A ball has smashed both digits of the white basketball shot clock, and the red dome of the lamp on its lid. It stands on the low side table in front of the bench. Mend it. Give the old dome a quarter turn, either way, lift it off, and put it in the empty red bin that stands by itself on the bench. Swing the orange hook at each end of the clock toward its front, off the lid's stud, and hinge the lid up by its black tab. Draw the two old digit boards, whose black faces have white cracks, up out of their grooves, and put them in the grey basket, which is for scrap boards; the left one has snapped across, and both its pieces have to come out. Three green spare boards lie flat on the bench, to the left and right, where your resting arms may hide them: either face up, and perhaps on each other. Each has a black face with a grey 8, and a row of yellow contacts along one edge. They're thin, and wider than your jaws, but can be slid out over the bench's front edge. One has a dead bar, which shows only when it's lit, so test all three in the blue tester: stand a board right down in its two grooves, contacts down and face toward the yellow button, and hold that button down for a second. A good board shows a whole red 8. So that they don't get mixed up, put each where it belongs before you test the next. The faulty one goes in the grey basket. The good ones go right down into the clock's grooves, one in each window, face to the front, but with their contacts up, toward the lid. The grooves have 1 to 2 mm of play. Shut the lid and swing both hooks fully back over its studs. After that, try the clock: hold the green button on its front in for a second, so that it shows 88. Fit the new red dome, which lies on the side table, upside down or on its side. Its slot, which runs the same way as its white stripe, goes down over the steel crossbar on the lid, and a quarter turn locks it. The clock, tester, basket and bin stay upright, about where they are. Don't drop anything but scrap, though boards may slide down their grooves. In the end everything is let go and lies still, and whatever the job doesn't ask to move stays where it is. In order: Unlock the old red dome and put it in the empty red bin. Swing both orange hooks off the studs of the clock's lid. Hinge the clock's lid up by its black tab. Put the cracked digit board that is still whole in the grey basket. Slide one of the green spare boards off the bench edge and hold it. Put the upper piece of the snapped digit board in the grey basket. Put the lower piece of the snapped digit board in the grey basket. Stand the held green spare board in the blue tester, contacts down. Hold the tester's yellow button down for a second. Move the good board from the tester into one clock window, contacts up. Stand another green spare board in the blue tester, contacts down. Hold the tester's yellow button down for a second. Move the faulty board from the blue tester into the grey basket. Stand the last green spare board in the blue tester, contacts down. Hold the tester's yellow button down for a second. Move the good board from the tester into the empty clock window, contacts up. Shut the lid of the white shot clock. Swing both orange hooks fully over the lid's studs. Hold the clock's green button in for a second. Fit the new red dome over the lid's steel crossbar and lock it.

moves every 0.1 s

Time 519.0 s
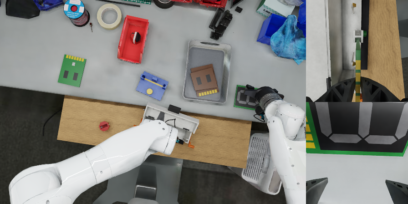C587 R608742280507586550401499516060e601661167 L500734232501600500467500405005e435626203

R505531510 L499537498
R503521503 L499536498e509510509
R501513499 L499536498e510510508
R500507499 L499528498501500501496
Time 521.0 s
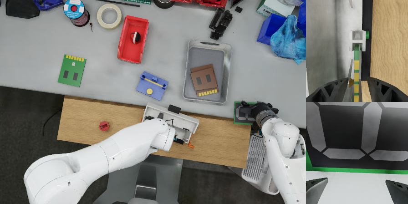C587 R605748265501586550400498507053e606664151 L500752232500600501467501405021e441631208

R499484501511509515462e506508475 Le504496497
R501487492515514523476 Le504496496
R498487488517516528495
R497491483517518529500
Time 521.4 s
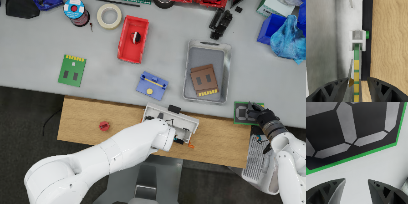C587 R605743262487572569410462523023e608673135 L500752232500600501467501405021e442630207

R495492481517518529500
R494495476517518530500
R495499471516518530500
R495503467515519529500e480524448
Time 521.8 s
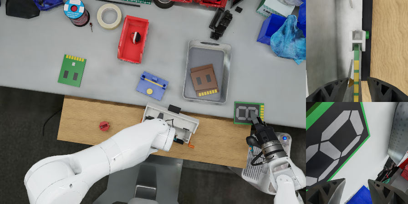C587 R604740252483545588442423528023e604687113 L500752232500600501467501405021e442630207

R495504466515520529500e477517452
R497511462513520528500
R499517461513521528500
R499520466512519525500
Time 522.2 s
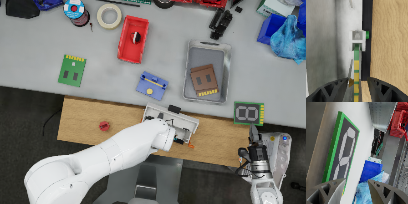C587 R604743238498521598485403520023e594694096 L500752232500600501467501405021e442630207

R499522471511516522500
R498513485506509512500e489509492
R499507495501503504500e499500499
hold
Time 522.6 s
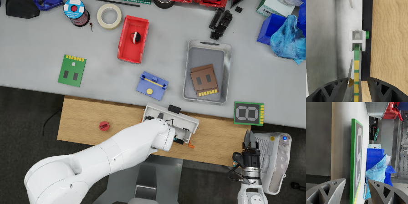C587 R604748232506514599501401514023e589699092 L500752232500600501467501405021e442630207

hold
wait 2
R500503505508501499500 L500483500
R500506510515501499500 L500465500
R501510515510501500500 L502472503
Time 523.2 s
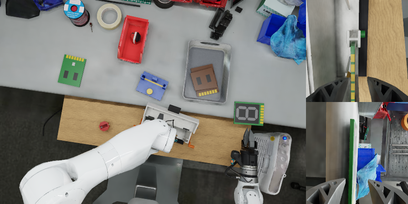C587 R603749235507502600500400502023e589704096 L500745231500600500467500405021e441627205

R502505518504501500500 L502488505
R501499520
R501499519
R501499512500500500477
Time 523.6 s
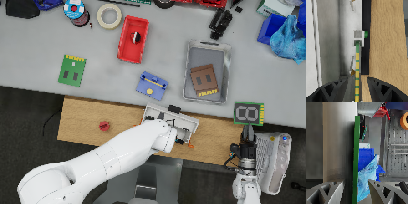C587 R604750241507500600500400500016e590709101 L500743232500600501467501405021e441626204

R501499505500500500477
R501500501500500500490
hold
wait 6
R500495500 L499487500499499494509
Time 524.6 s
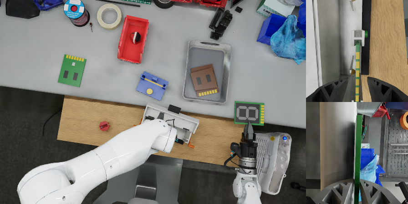C587 R604749242507500600500400500004e590708101 L500742232501600500467501405022e438626203

R500490500 L499473501497497489509
R495473497501496497496 L498454505495494482506
R491458494503493493496 L498442506494493477500
R479452489506483484496 L496436508494492474500
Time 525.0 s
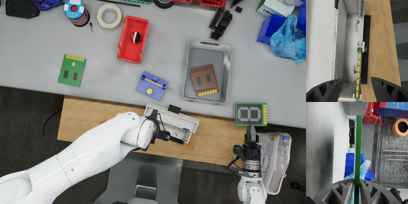C587 R601738241498496600492400496004e592702099 L500724233527596494473501404029e420624198

R468453484508476477496 L496436507494492474500
R465460485507475474496 L496437507494492475500
R462463489506475473496e513472506 L496438507494493475500e450523484
R458465494506475473496e514474511 L497454507496494482500e464521489
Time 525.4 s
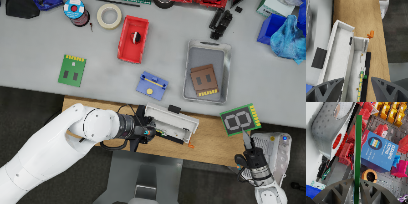C587 R584722235460495591461410478004e597692099 L499700235557582491483501402029e400630191

R454468497506475472496 L498469505497496487500
R452471499505475472496 L499487501498498494500
R452471501505475472496 L500496501
R452473502505474472496
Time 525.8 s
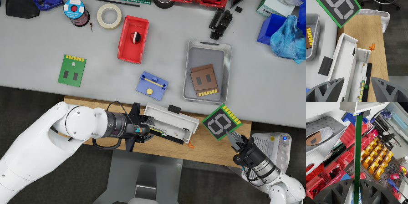C587 R565713235431514571441433456004e602685107 L498694236563577491485500401029e395633190

R452475502505474472496
R453477502505474472496
R454479502505474472496
R456481501505473473496
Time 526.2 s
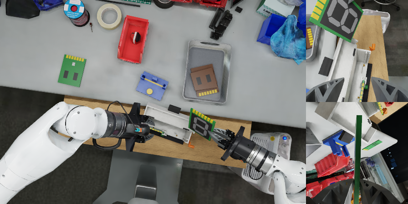C587 R546707235421543544440460430004e607677124 L499694236563577491486500401029e395633190

R457484500505473473496
R460487499505474473496
R460488498505474473496
R462491497506473473496
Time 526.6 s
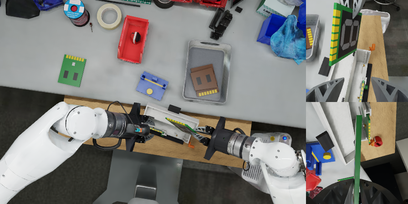C587 R531703234432571518460486409004e607664147 L499694236563577491485500401029e395633190

R463492495507473473496e480466556
R471494495505479479496e481473542
R476495496504485486496
R490499499502493493496
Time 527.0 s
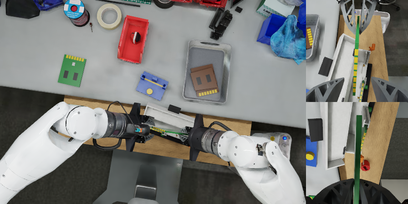C587 R520702232450586508484499401004e600653162 L499694235563577491485500401029e395633190

R497499499501498498496
hold
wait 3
L506509498
L513519497
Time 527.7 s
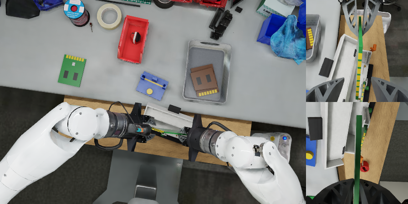C587 R520702232450587508484500401004e600652163 L500696236564577491486501401029e395633190

L515523495499501500489
L515521495499501500489
Re497491498 L511515496500501500492
Re497490498 L507510497
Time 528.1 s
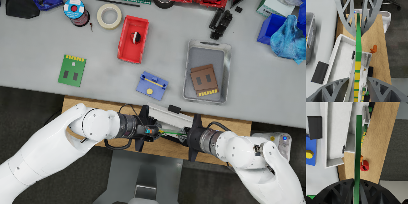C587 R520702232450586508484500401004e600651162 L506703234564577491485500401019e398634193

L503504499500500500481
L501502499499500500481
L500500499499500500493
hold
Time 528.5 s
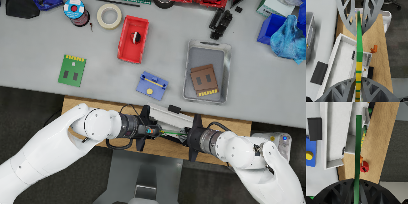C587 R520702232451587508484500401004e599651162 L506704234563577491485500401005e398634194

hold
hold
hold
hold
